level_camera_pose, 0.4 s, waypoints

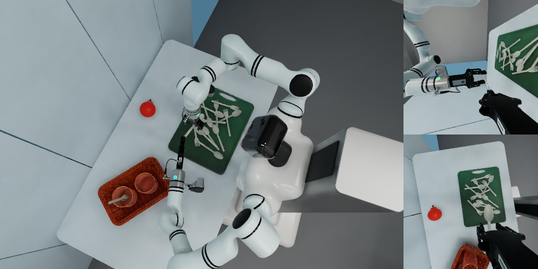R -33 1051 357, 0 100 0, 82 0 -57, 45. L -79 1049 294, 9 11 99, -8 99 -10, 1. Camera 1312, 0 96 29, 100 0 0
R492763339500600500582500443045 L480762324509511599492599490001

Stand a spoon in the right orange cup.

R492763339500600500582500443046 L471759312512528595472593476000
